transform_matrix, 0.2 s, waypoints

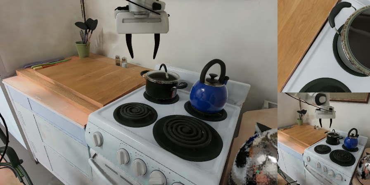R 609 -109 258, 11 -2 -99, 47 -88 7, 85. Camera 59 -474 439, 72 49 -48, 58 -81 4
matrix: 0.876 0.471 0.106 0.609 0.475 -0.880 -0.019 -0.109 0.084 0.067 -0.994 0.258; gripper: 0.085

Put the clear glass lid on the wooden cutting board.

matrix: 0.845 0.523 0.110 0.635 0.528 -0.849 -0.020 -0.130 0.083 0.075 -0.994 0.266
